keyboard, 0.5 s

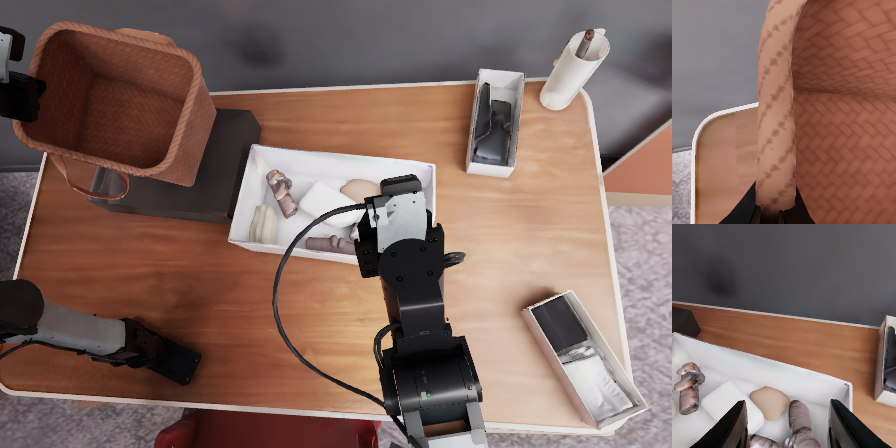R 0 517 173, -15 42 89, 99 0 16, 41. L -593 536 422, -5 71 70, 95 25 -18, 8. Camera 868, -13 95 27, 99 13 0

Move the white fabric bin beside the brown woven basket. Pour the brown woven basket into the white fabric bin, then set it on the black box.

R> d30 r1 s4 i1 e3 L> a7 f41 w7 k2 q3 l2 x8
